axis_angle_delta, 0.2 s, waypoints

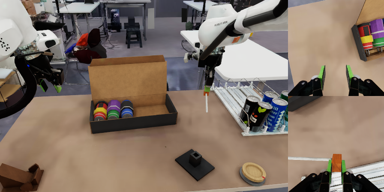R 631 -297 122, 0 -1 -100, 95 -32 0, 22. L 528 336 202, 33 -7 -94, -19 -98 0, 45. Camera -149 53 564, 85 -7 -52, -8 -100 0

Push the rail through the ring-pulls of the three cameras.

right position: -1.3 2.8 0.6; rotation: 0.00 0.00 -1.00 9.0; gripper: 0.0
left gripper: 4.5
